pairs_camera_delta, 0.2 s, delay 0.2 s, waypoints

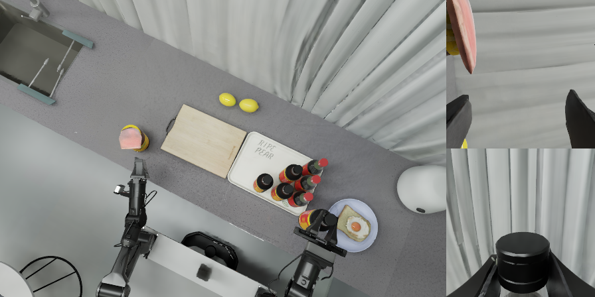R 289 190 874, 43 -88 18, 90 42 -10, 30. L -316 53 1217, 5 -99 9, 14 -9 -99, 73. Camera 1418, 0 -21 -98

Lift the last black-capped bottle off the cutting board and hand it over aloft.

R: position x=-6 y=+12 z=-27 rotation rx=+5.0 ry=+1.7 rz=-0.8 grip=-30 | L: position x=-31 y=-2 z=+38 rotation rx=-5.5 ry=+3.6 rz=-6.2 grip=-1
